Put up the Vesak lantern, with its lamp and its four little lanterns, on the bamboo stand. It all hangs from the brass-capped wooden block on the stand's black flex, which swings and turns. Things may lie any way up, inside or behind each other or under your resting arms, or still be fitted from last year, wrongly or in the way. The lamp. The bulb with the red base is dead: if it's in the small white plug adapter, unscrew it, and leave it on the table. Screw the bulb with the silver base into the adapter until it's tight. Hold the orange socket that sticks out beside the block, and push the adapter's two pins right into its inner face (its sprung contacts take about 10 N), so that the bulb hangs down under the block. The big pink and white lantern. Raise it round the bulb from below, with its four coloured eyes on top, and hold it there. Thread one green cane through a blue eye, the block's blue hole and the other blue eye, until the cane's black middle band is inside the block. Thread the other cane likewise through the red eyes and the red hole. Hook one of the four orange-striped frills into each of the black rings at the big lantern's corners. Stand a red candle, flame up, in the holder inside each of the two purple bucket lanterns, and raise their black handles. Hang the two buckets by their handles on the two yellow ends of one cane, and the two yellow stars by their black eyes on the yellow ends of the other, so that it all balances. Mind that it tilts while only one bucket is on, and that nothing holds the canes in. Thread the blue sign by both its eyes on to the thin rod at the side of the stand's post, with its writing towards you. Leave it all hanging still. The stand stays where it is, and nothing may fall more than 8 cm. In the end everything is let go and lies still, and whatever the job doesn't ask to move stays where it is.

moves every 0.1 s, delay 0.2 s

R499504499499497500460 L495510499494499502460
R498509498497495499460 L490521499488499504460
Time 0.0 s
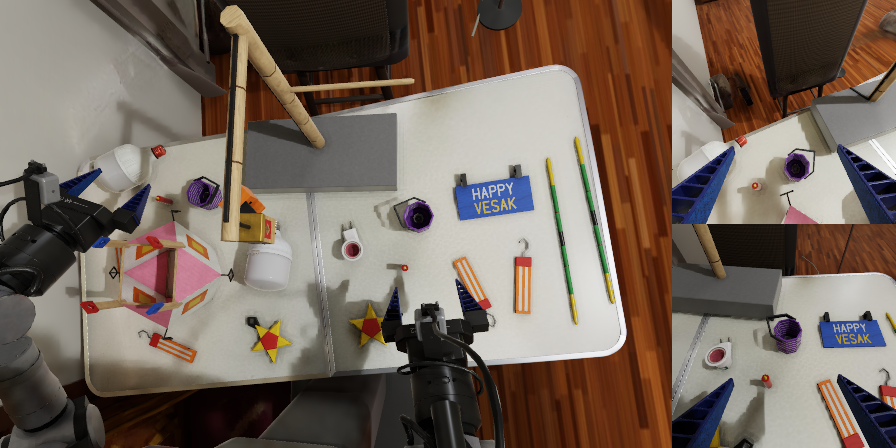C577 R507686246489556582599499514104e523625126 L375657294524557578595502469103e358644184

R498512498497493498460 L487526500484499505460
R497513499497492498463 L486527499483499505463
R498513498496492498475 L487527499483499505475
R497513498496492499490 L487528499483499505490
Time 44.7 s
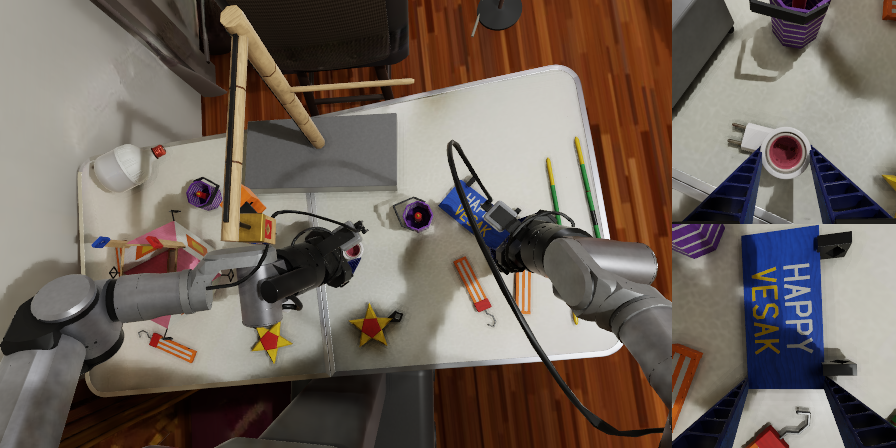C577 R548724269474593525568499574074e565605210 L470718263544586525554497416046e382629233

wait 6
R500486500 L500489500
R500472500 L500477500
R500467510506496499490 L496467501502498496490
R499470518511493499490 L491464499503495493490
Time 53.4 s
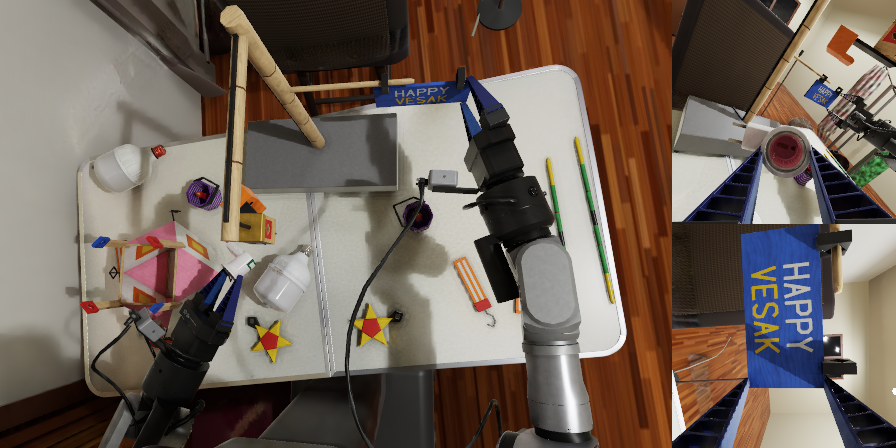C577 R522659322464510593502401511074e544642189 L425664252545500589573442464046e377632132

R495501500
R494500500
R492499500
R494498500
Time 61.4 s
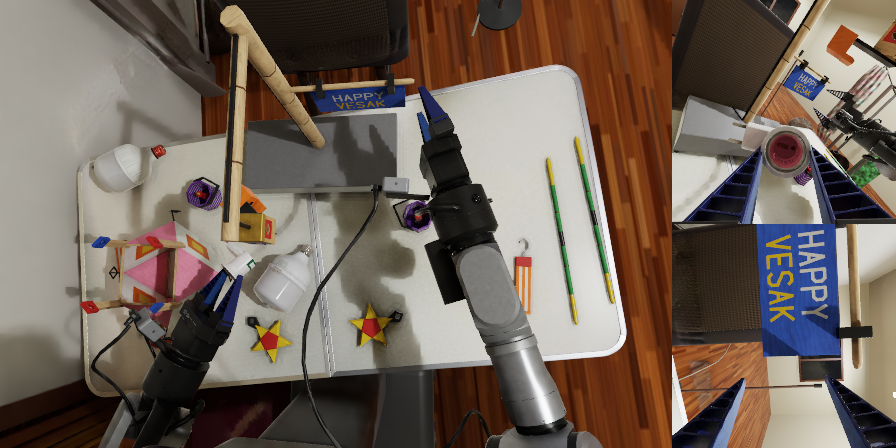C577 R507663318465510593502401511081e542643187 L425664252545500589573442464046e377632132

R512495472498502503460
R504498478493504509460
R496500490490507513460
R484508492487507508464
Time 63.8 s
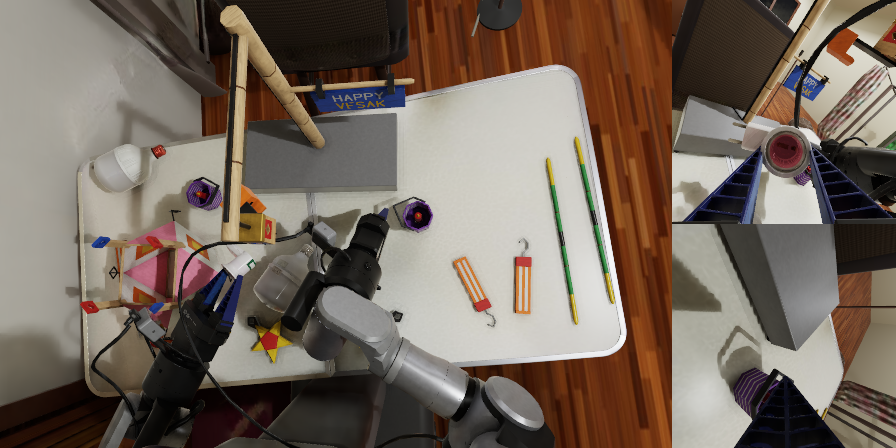C577 R489704280520571568527429565000e524649198 L425664252545500589573442464046e377632132

R502510491497503498500
R502510491497503499500
R502508493498502499500
R502507494498502499500
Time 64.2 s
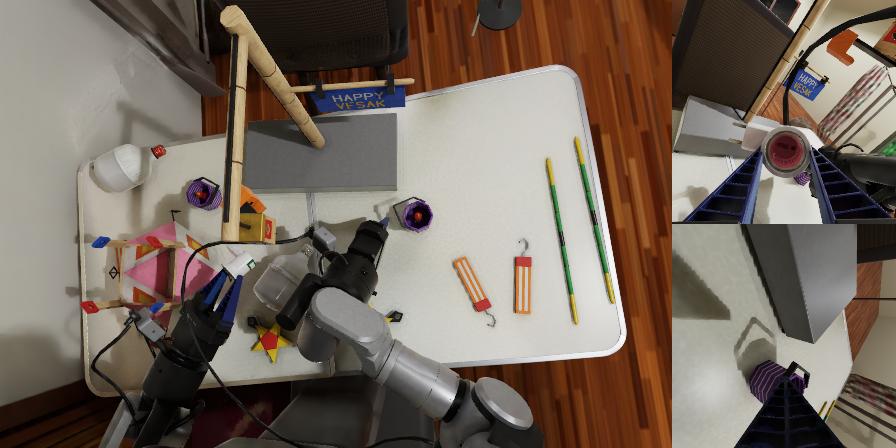C577 R489707278523572565528431567000e522650197 L425664252545500589573442464046e377632132

R501506494
R501506494498501499500
R502506494498501498500
R501505495498501499500
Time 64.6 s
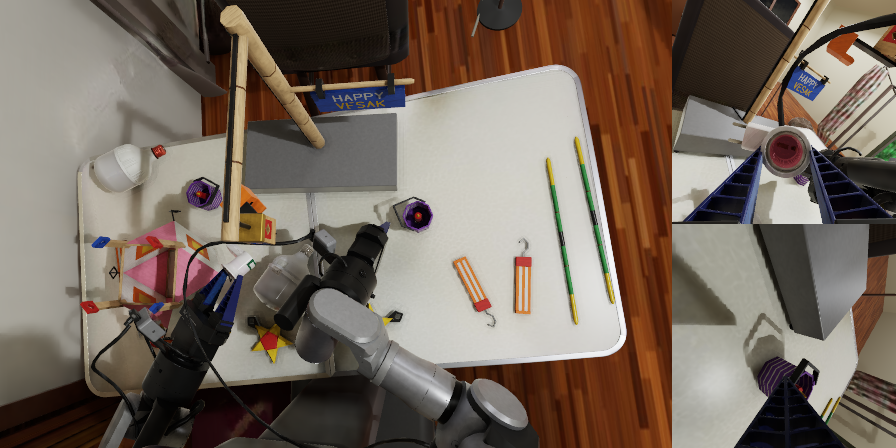C577 R489709275525574563528432568000e521651196 L425664252545500589573442464046e377632132

R501503497
R501502498
R501502499
R501502499e501499504
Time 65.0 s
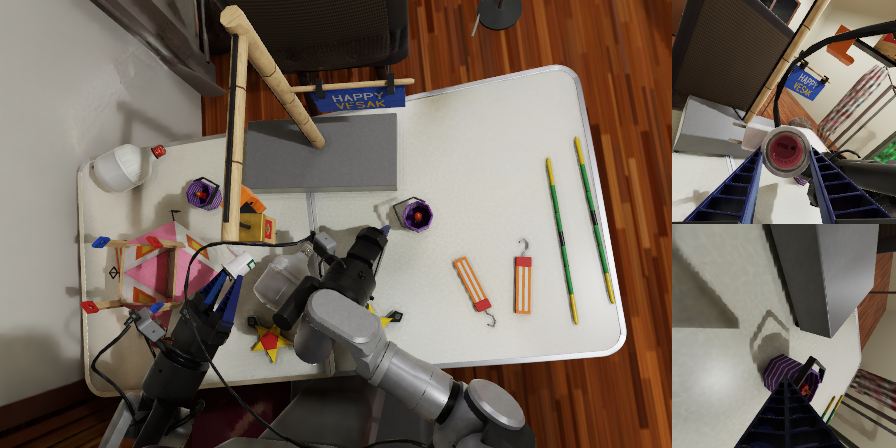C577 R489710274525574562529433569000e521651196 L425664252545500589573442464046e377632132

hold
hold
hold
hold
R503508507
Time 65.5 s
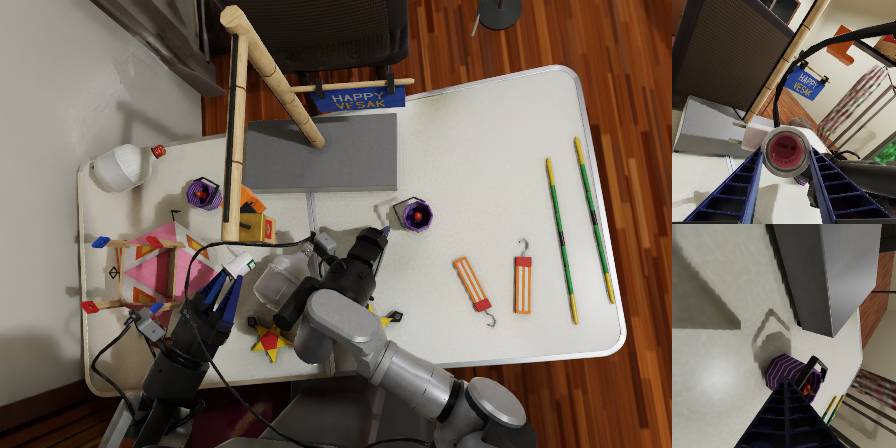C577 R489710274526574562529433569000e521650197 L425664252545500589573442464046e377632132

R506516514
R508518517
R507516516
R505514513
R505513512
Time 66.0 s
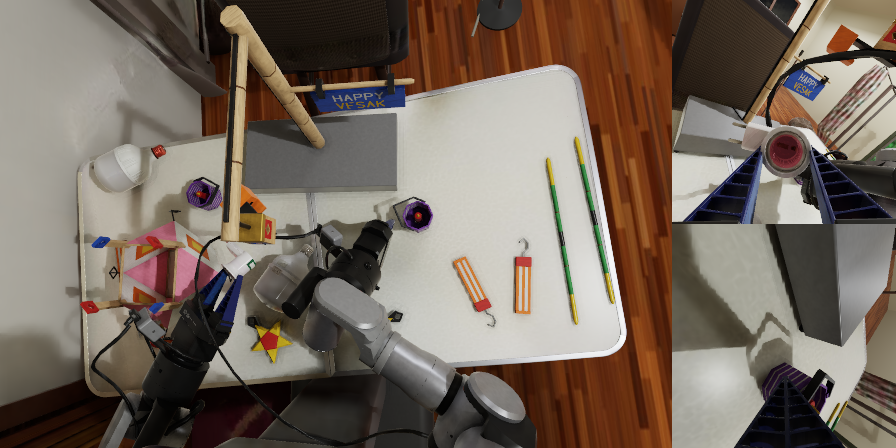C577 R492717280526574562528433569000e520650200 L425664252545500589573442464046e377632132

R504506509
R503500507
R501493504e504496509
R501489502e506496509
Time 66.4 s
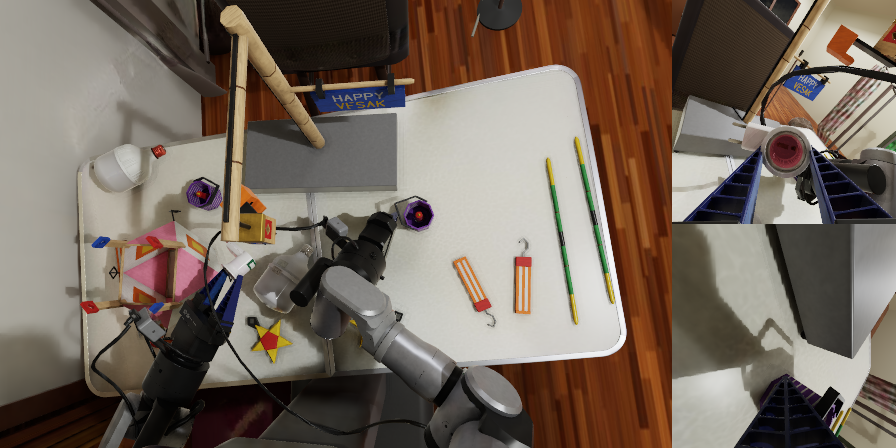C577 R493720283526575561529433569000e520649202 L425664252545500589573442464046e377632132

R499485502
R498485501
R499486501
R500486501
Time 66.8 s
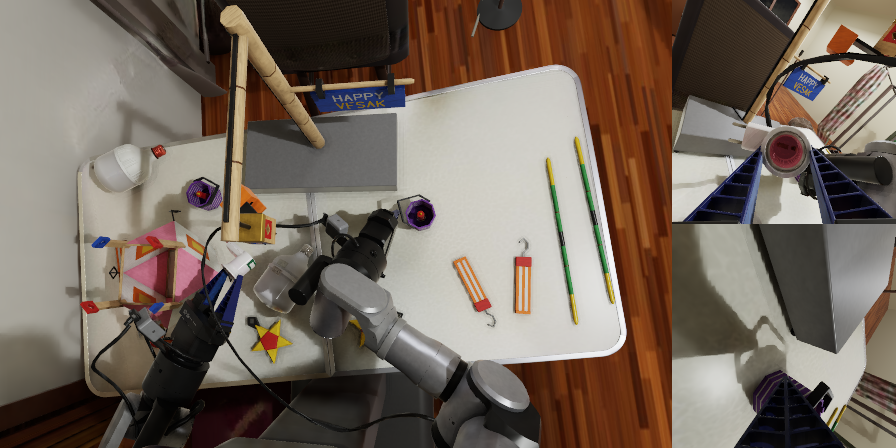C577 R494715283526575561528433569000e522648203 L425664252545500589573442464046e377632132

R501486500
R502486500
R504487499
R505488498
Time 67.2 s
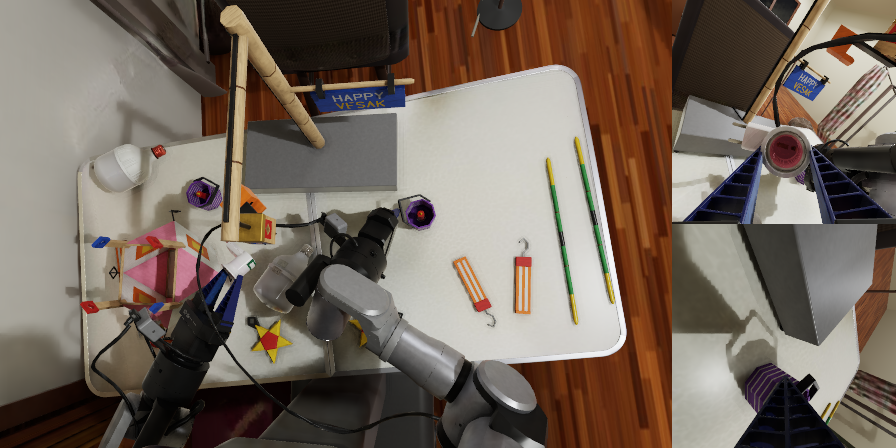C577 R495709283526574562528433569000e525647204 L425664252545500589573442464046e377632132

R507489497
R508490497
R509491496
R509492496
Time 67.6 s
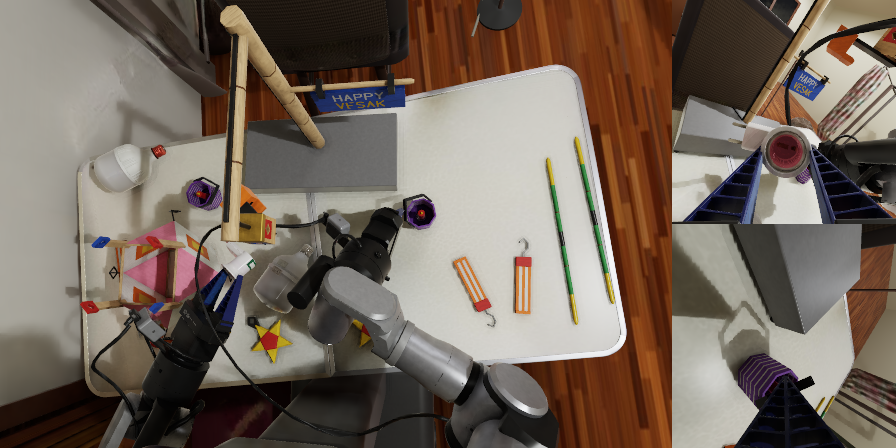C577 R498705282526574562528433569000e527647203 L425664252545500589573442464046e377632132

R508494496
R507495497
R507496497
R507497497
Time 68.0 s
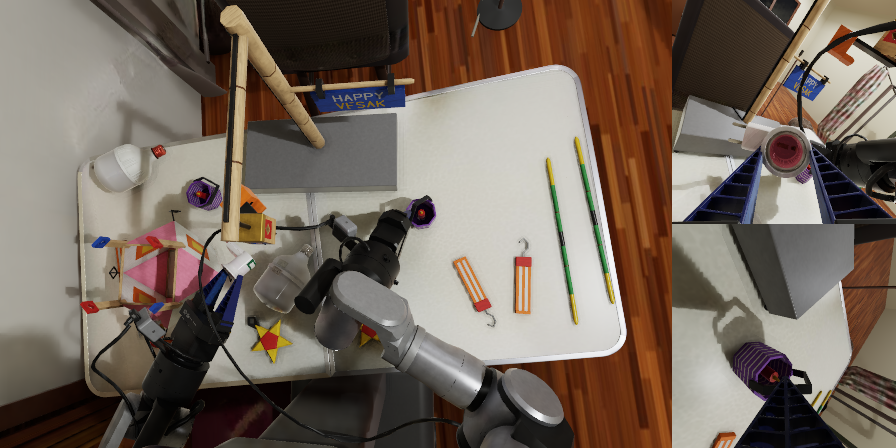C577 R501703281526574562528433569000e531646201 L425664252545500589573442464046e377632132

R498498499e495504495
R490499501e487506498
R492500501
R496500498
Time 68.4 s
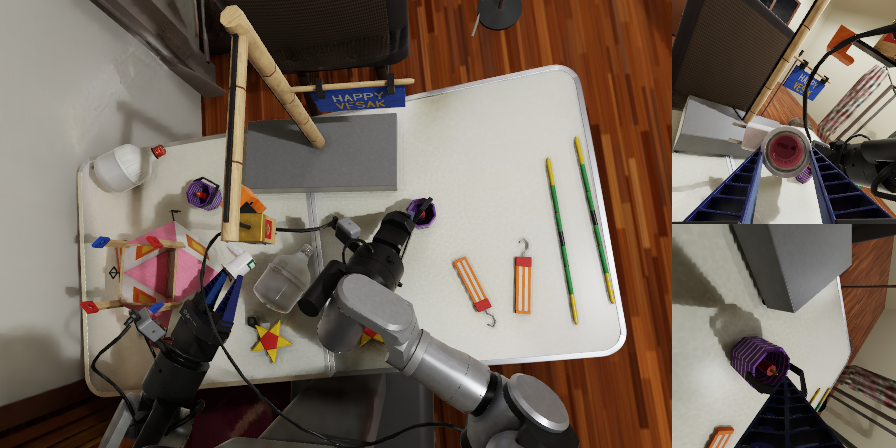C577 R500702280525575562529433569000e531646200 L425664252545500589573442464046e377632132

R494499496
R492500495
R494500495
R495500495
